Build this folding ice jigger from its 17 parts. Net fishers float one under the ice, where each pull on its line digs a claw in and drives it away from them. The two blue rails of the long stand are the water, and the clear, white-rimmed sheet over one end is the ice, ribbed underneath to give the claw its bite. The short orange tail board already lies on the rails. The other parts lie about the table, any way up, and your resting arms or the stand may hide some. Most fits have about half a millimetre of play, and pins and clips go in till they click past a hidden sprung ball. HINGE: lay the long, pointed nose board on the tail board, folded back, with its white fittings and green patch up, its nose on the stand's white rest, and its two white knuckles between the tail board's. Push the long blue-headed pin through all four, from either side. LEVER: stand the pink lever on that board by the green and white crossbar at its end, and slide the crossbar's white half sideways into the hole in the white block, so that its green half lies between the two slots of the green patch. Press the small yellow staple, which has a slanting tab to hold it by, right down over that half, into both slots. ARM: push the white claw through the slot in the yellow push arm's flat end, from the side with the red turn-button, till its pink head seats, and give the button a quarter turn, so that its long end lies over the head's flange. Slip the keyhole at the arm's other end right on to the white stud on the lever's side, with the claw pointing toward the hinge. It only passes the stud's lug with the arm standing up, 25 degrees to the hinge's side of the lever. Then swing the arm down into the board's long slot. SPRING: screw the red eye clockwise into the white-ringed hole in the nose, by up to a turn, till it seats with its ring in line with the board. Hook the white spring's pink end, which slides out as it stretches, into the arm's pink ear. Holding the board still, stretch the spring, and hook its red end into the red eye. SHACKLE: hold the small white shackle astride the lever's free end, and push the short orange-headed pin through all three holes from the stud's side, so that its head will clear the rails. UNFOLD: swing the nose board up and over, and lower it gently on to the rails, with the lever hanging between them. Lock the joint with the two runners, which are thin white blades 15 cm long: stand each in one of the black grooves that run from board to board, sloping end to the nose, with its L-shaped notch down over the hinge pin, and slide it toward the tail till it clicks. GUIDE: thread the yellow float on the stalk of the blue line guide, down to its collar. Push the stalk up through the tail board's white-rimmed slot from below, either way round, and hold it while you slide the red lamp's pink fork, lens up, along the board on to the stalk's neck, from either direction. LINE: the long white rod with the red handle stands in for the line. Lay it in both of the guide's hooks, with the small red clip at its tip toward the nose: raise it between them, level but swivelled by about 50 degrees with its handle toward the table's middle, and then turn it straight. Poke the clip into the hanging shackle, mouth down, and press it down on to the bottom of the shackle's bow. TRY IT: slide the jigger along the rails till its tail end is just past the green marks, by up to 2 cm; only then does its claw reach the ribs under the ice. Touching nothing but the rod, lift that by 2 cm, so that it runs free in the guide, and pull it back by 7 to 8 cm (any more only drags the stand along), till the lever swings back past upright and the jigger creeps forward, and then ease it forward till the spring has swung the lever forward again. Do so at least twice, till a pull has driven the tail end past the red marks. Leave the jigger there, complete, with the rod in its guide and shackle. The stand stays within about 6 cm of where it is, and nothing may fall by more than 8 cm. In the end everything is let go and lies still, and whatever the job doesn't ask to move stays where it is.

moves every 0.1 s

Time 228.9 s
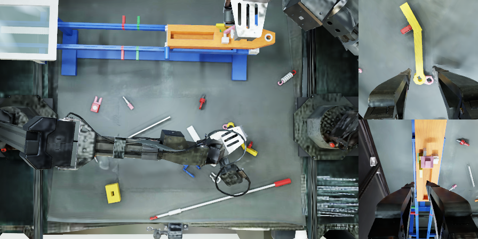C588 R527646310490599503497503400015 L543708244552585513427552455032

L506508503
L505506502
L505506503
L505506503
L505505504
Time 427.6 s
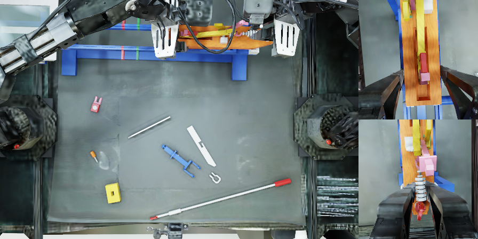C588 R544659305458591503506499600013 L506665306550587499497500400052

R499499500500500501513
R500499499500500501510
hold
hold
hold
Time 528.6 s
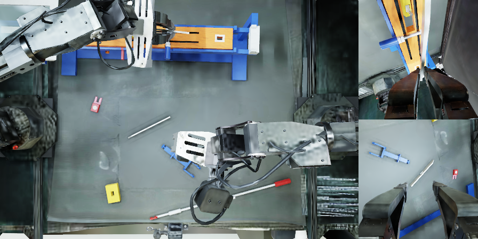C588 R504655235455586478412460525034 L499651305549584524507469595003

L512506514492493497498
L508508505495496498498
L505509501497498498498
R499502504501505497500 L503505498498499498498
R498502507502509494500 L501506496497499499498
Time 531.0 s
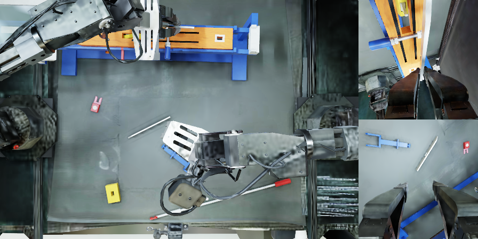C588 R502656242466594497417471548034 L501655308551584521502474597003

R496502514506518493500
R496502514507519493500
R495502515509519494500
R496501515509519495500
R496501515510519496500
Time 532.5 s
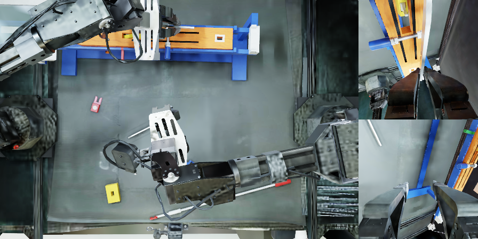C588 R495660259493583556483444581034 L501655308551584521502474597003

R496496516514517508500
R496496515514516509500
R496496515515515510500
R496495515515514511500
R496495515515514511500
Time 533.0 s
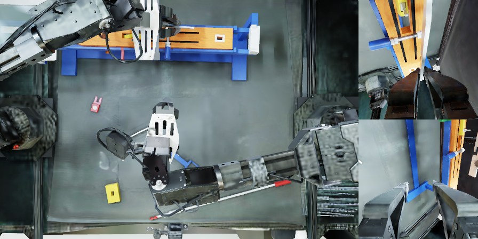C588 R493661264498569572512429569034 L501655308551584521502474597003

R496495515515514512500
R497495515515513513500
R496494514515512514500
R496494515515512514500
R497494514515511514500
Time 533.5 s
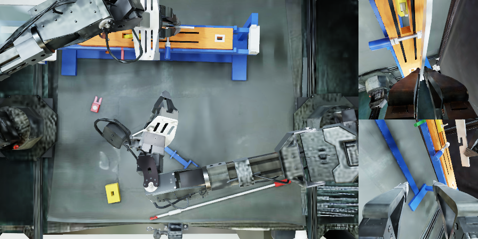C588 R491662270502553584539422549034 L501655308551584521502474597003

R497493514516510515500
R496493514516509515500
R497494514516509515500
R500494511511506509500
R500494510510505509500
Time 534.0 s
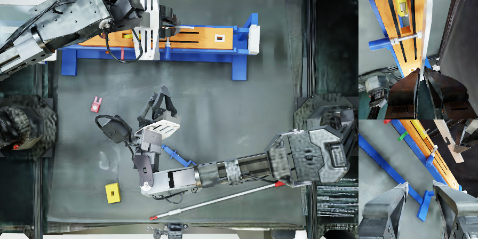C588 R489662274503538592560425529034 L501655308551584521502474597003

R499493511511505511500
R500494511511505510500
R500494513511505510500
R501495513511505511500
R501495513511505511500
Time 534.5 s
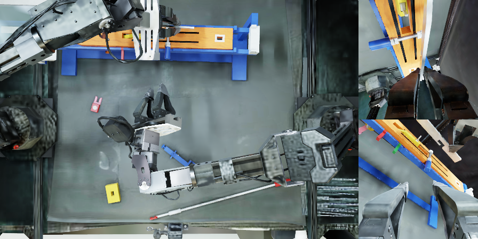C588 R487662276503527596574435516034 L501655308551584521502474597003

R502495511508504506500
R504495510505502502500
R504494509503502500500
R504492508503502500500
R504493508503502500500
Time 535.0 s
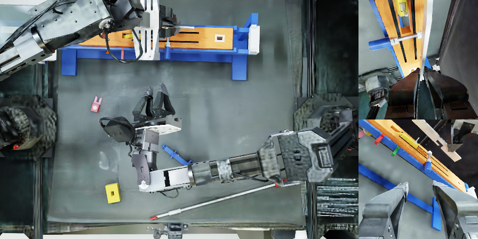C588 R487663276504523597576436512034 L501655308551584521502474597003

R503493508
R503494507
R503496504
R502497501
R501496500
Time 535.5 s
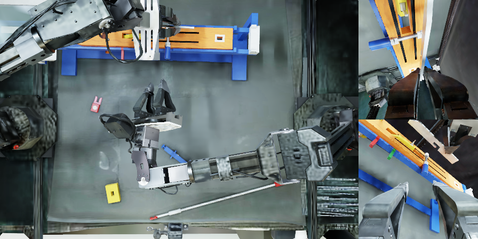C588 R488662278506521598576436509034 L501655308551584521502474597003

R500497500
R501497500
R501497500
R501497500
R500498500
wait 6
L500505500500499500498
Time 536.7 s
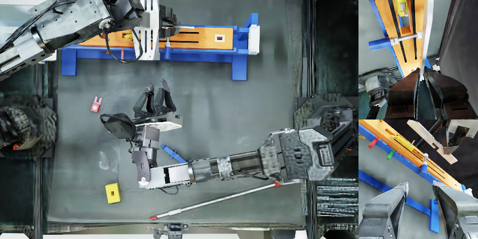C588 R488661278505521598576436509034 L501655308551584521502474597003

L499509501
L499511501501498500498
L500510500
L500509499
L501508498500499499498
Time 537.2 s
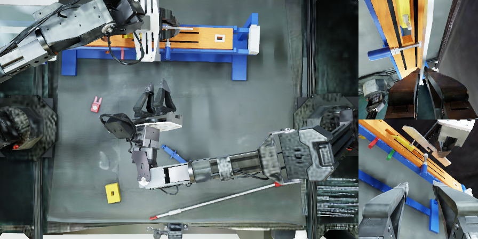C588 R488661278505521598576436509034 L501659309550584523500474596003

L501509498
L500508498
L500505498
L501502498
L501499498
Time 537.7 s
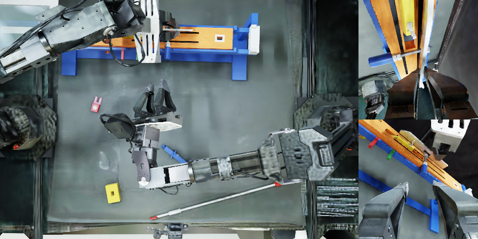C588 R488661278505521598576436509034 L501661309550583523499474597003

L501499497
L500500498
L500500497
L501499498
L501498499
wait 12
L500501499
L501503499501500499498
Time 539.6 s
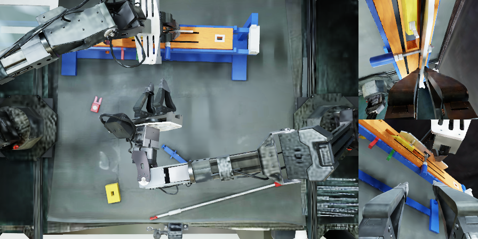C588 R488661278505521598576436510034 L501662308551583523499474596003

L500503500
L500503501
L500502502
L500502503
L499503503
L499504502
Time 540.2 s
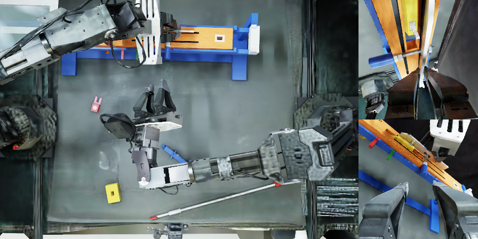C588 R488661278505521598576436510034 L502662308551582524499473596003

L499507502
L498507502
L498508502
L497508502
L498506499
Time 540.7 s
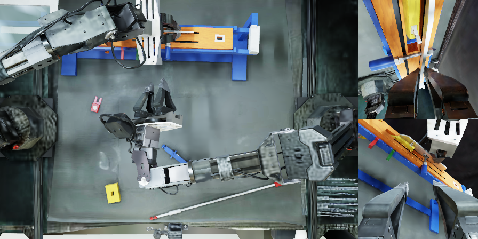C588 R488661278505521598576436510034 L502663308552582524498473596003

L498506498
L497506498
L497507497
L497505498493500502498
L498505500486500502498
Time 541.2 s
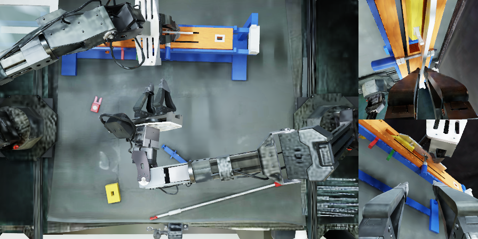C588 R488661278505521598576436510034 L501663308552583521499477597003

L499504501481500502498
L500504505480500502498
L500505506485500502498
L500504506491500501498
L500507505495501501498
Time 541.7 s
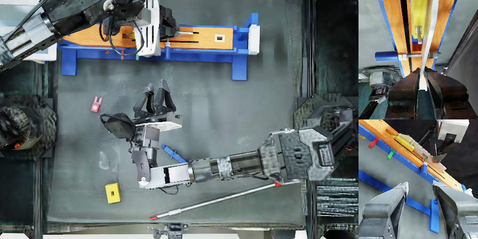C588 R488661278505521598576436510034 L501663308551586502499498600003

L500507506
L499507506
L499506506
L499507506
L499507506
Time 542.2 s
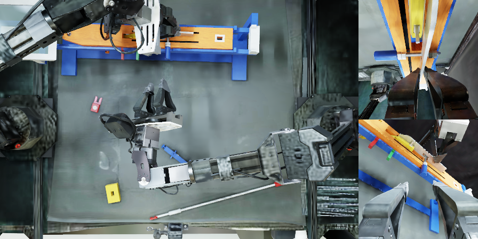C588 R488661278505521598576436510034 L501663308551586501500499600003

L498506506
L498507505
L498506506
L498505506
L498506505
L498504505502499501498
L498502504505498500498
L498500502507497500498
L499498497506497500498
L499497496510499499498
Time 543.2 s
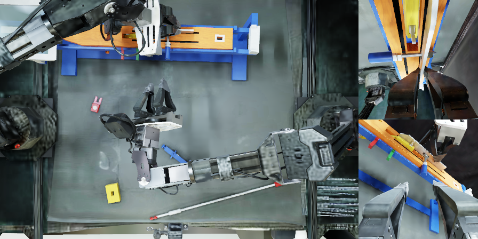C588 R488661278505521598576436510034 L501663309552585508497493600003

L499498496514500499498
L498498497516500499498
L498498498517500499498
L499497497511500500498
L499497498506500500498
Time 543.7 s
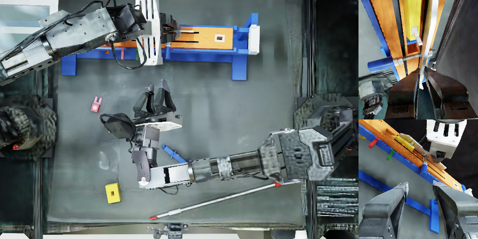C588 R488661278505521598576436510034 L501663309552582526496472596003

L499497497
L499497497
L499497498
L499498498
L499497498
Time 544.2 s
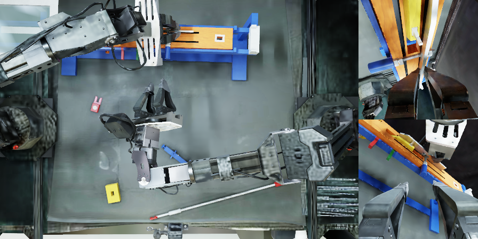C588 R488661278505521598576436510034 L501663309552581527497470595003

L499498498
L500498499
hold
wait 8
L499501501499500500498
L500500500498500499498
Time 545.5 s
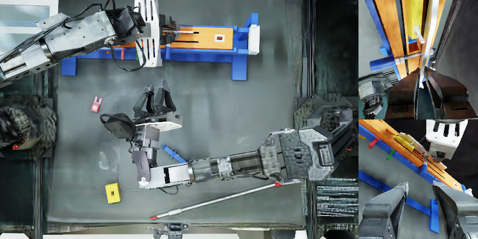C588 R488661278505521598576436510034 L501663308552581527496471596003

L500501501
L499501502498500499498
L499502503
L498503504
L497504504
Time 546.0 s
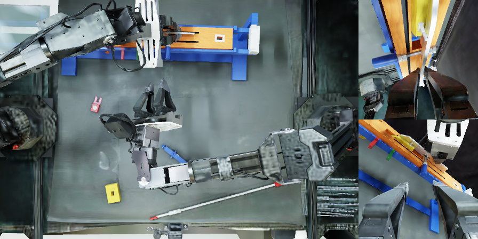C588 R488661278505521598576436510034 L502663307553581525496473596003

L498505503
L498505502
L498506501
L498506501
L498506502
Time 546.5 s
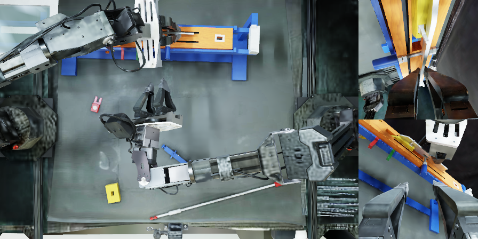C588 R488661278505521598576436510034 L502663307554580525496472596003

L499504501
L499504501
L499504501
L499504501
L499504501
L498504502
L498503502
L499503502
L499503502
L499503502
L500502501
L499501502
L499502501
L499502501
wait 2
L499502501
L499502501
L499501502
L499500503
L499500503
L498500503
L498501504
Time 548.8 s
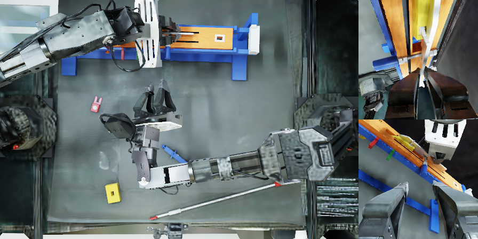C588 R488661278505521598576436510034 L502663307554580525496473596003

L498500505
L498501505
L498501505
L498501507
L498501506
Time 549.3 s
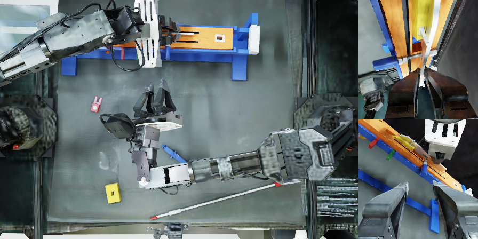C588 R488661278505521598576436510034 L502663308554580524496473596003

L498502507
L498502506
L498501507
L498501506
L498501506
L498501506
L498502506
L498501507
L498501506
L498500506
L498499507
L499499506
L499497506
L498498506
L498498507
L498499507
L499499507
L499498506
L498499506
L498499505
L499498505
L499499505
L499498506
L499498505
L499498505
L499497505
L498496505
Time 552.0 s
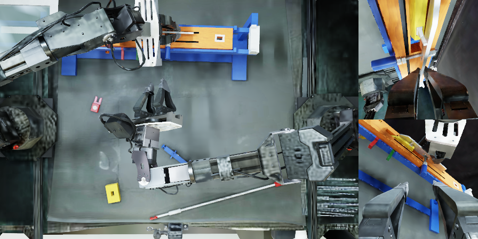C588 R488661278505521598576436510034 L501663308554581524496474596003

L498496504
L499494505
L499494505
L499495504
L500495504
L500495504
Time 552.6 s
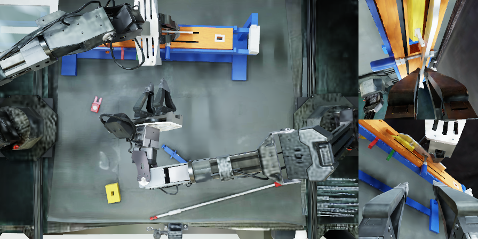C588 R488661278505521598576436510034 L501663309553581524496474596003

L501495503
L501495501
L502494501
L501495501
L501495501
L501496500
L501497500
L501497500
L501497500
L501497500
L501498500
L500498500
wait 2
L500500500
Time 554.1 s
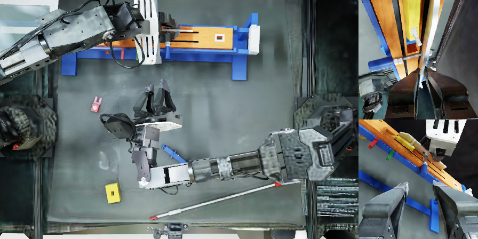C588 R488661278505521598576436510034 L501663309553581525496473596003

hold
L499503499
L499505497
L500507495
L499509495
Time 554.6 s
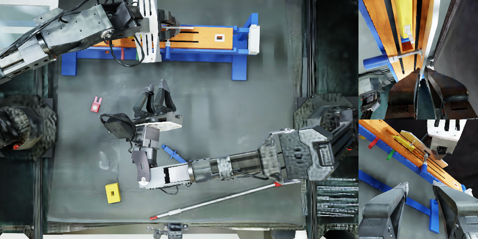C588 R488661278505521598576436510034 L501662310554580526495472596003

L498511495
L498511494
L498509494
L498508495
L498508494
L498509494499501503498
L498509495
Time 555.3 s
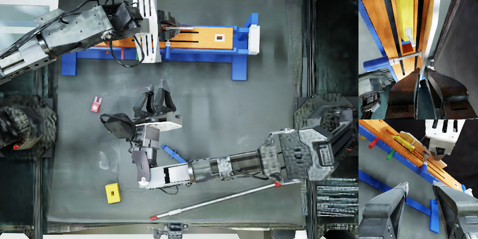C588 R488661278505521598576436510034 L501662310554580526495472596003

L499507495
L499508495
L499507496
L499506496
L500500500500500500498
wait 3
L500498498499501500498
L499497499498501500498
L500498496
L500497496
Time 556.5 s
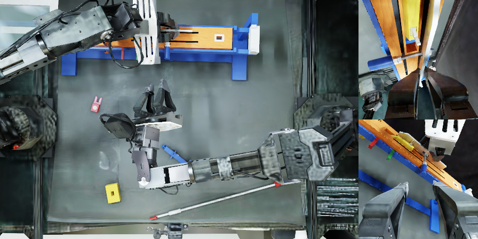C588 R488661278505521598576436510034 L501663309554581524496474596003

L501497495
L500497494
L501498496
L502498497
L502499500
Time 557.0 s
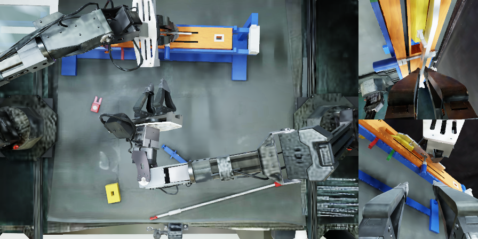C588 R488661278505521598576436510034 L500663308553581524496474596003

L501498501
L502498502
L501498502
L502499502
L502498501
L502498501
hold
L502498501
L502498501
hold
L501499502
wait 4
L500499502
L500498501
L500498502
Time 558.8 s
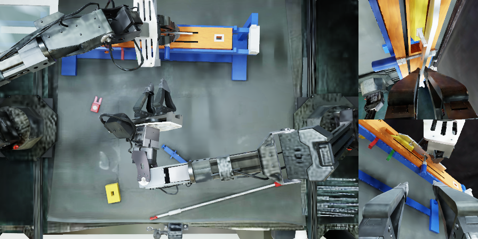C588 R488661278505521598576436510034 L501663308554581524497473596003

L499498503
L499498503
L499499503
L499498502
L500498501
L499497502
hold
L500498501
hold
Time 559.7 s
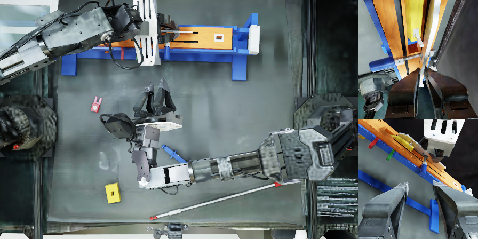C588 R488661278505521598576436510034 L501663309554581524497473596003

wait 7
L499501500
L500501500
L499503500
L499504499
L499504499
L499505498
L498506498
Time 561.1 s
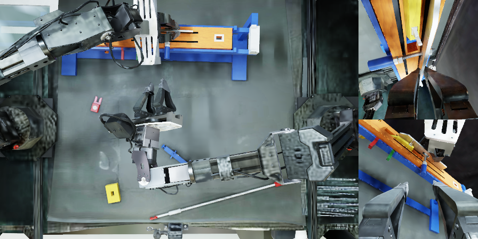C588 R488661278505521598576436510034 L501663309555580525496473596003

L498506497
L498505498
L498505498
L498506497
L498504498
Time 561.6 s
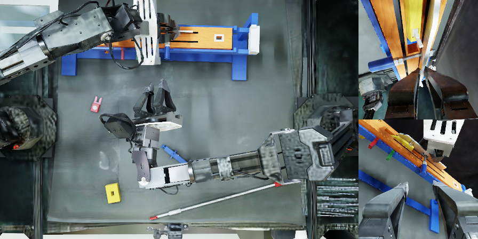C588 R488661278505521598576436510034 L501663309555580525496473596003

L499503497
L499503498
L499503499
L500502499
hold
L500503499
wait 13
L500501500493500501498
L499501501486499500498
